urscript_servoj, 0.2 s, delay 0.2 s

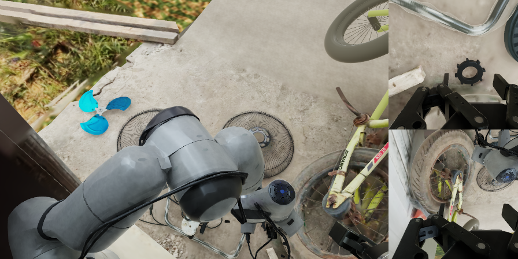R joints -2 -63 -7 -161 -2 126 -8, 347 -251 570, 47 2 -88, -2 100 1, 88. L joints -24 52 -8 -117 27 174 4, 456 -123 35, 5 -10 -99, 87 49 0, 71. Camera 96 -53 1141, 41 29 -87, 58 -82 0
servoj([-0.0346, -1.1065, -0.1199, -2.8138, -0.0373, 2.2009, -0.1327]) # right
rq_move(0) # right
servoj([-0.4115, 0.9155, -0.1328, -2.0363, 0.4749, 3.0411, 0.0779]) # left
rq_move(49) # left

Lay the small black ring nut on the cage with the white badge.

servoj([-0.4060, 0.9671, -0.1339, -1.9901, 0.4879, 3.0447, 0.1010]) # left
